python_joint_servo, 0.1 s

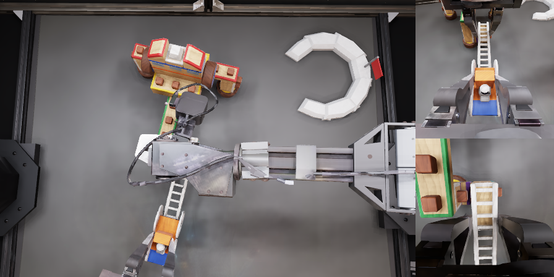R joints -3 40 -27 -10 82 104, 55 45 72, 14 -8 -99, -25 -97 4, 31. L joints -39 25 7 43 85 50, -104 84 120, 73 -20 -65, -26 -97 1, 30. Camera 3 0 712, 14 0 -99, 0 -100 0
right.servo_j([-0.061, 0.692, -0.468, -0.167, 1.430, 1.812])
right.gripper.move(0.031)
left.servo_j([-0.673, 0.440, 0.123, 0.759, 1.490, 0.876])
left.gripper.move(0.030)

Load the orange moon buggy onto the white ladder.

right.gripper.move(0.044)
left.servo_j([-0.673, 0.440, 0.123, 0.760, 1.490, 0.877])
left.gripper.move(0.000)
